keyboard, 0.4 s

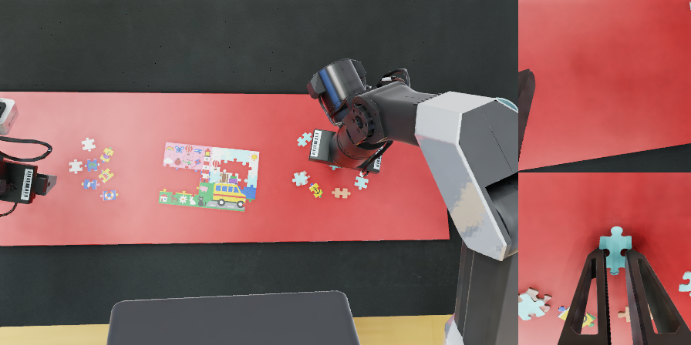R 194 830 184, 1 100 -1, 98 -2 -19, 13. L -281 769 146, 5 96 27, 99 -1 -16, 95. Camera 852, 8 98 19, 100 -8 0

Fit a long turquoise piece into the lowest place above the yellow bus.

R> a1 x2
